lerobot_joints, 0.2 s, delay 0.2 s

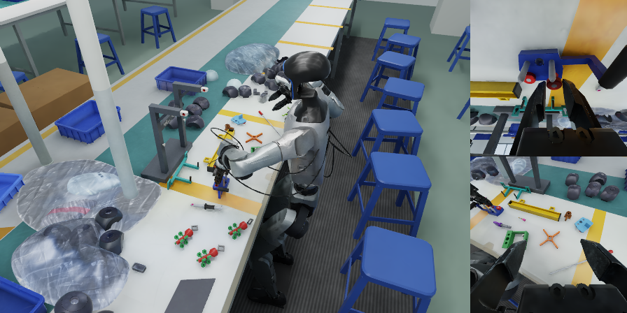R joints 29 -38 -70 -46 34 69 67, 160 -283 176, 74 32 -60, 35 -93 -6, 82. L joints -80 60 -89 -11 35 -22 -61, 284 112 42, 27 0 -96, -1 100 -1, 22. Camera -34 966 893, 22 -75 -63, -96 -28 0
{"right_j1.pos": 28.5, "right_j2.pos": -38.4, "right_j3.pos": -69.6, "right_j4.pos": -46.5, "right_j5.pos": 34.1, "right_j6.pos": 69.1, "right_j7.pos": 67.3, "right_grip.pos": 100, "left_j1.pos": -80.1, "left_j2.pos": 59.8, "left_j3.pos": -88.5, "left_j4.pos": -11.0, "left_j5.pos": 34.9, "left_j6.pos": -22.1, "left_j7.pos": -60.7, "left_grip.pos": 27}

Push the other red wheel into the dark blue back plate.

{"right_j1.pos": 28.5, "right_j2.pos": -38.4, "right_j3.pos": -69.6, "right_j4.pos": -46.5, "right_j5.pos": 34.1, "right_j6.pos": 69.1, "right_j7.pos": 67.3, "right_grip.pos": 100, "left_j1.pos": -80.8, "left_j2.pos": 59.9, "left_j3.pos": -88.2, "left_j4.pos": -11.3, "left_j5.pos": 34.1, "left_j6.pos": -22.3, "left_j7.pos": -61.4, "left_grip.pos": 0}
